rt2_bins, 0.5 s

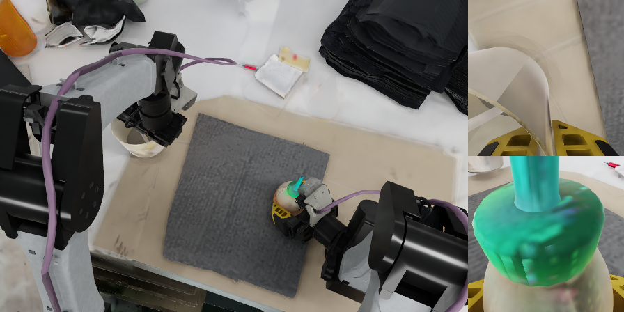R 351 -72 34, 52 79 -33, 83 -55 -1, 63. L 383 217 91, -2 11 -99, -24 -97 -10, 6. Camera 101 -26 777, 38 11 -92, 28 -96 0

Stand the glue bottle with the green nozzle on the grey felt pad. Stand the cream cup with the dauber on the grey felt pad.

0 128 128 128 128 128 128 97 130 83 126 128 129 128 255
